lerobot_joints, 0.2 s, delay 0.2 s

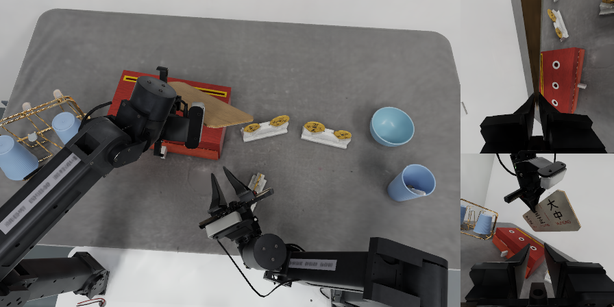R joints 76 88 23 77 47 -33, 221 8 217, 88 47 10, 40 -83 39, 28. L joints -36 81 84 -47 -18 72, 349 116 285, 73 -15 -67, -66 11 -74, 5. Camera -1 -8 876, 38 0 -92, 5 -100 2
{"right_j1.pos": 76.3, "right_j2.pos": 87.7, "right_j3.pos": 23.4, "right_j4.pos": 76.6, "right_j5.pos": 46.9, "right_j6.pos": -32.5, "right_grip.pos": 31, "left_j1.pos": -35.8, "left_j2.pos": 80.8, "left_j3.pos": 84.3, "left_j4.pos": -46.8, "left_j5.pos": -18.2, "left_j6.pos": 72.2, "left_grip.pos": 5}

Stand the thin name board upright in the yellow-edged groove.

{"right_j1.pos": 76.3, "right_j2.pos": 87.7, "right_j3.pos": 23.4, "right_j4.pos": 76.6, "right_j5.pos": 46.9, "right_j6.pos": -32.5, "right_grip.pos": 31, "left_j1.pos": -39.1, "left_j2.pos": 84.6, "left_j3.pos": 88.3, "left_j4.pos": -51.5, "left_j5.pos": -26.0, "left_j6.pos": 87.5, "left_grip.pos": 0}
